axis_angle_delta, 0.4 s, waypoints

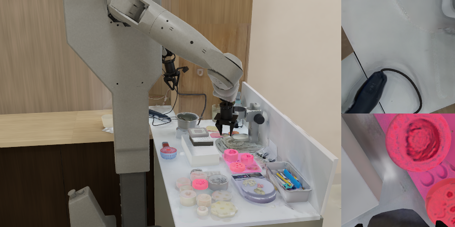R 456 -11 159, 6 10 -99, 86 -50 1, 44. L 294 515 252, 21 -10 -97, -42 -91 0, 89. Base. Camera -92 -1742 918, 15 93 -34, 99 -16 0

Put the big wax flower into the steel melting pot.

right position: -4.3 13.8 2.1; rotation: 0.32 -0.17 0.93 11.2; gripper: 3.8
left position: 0.0 0.0 0.0; gripper: 9.0
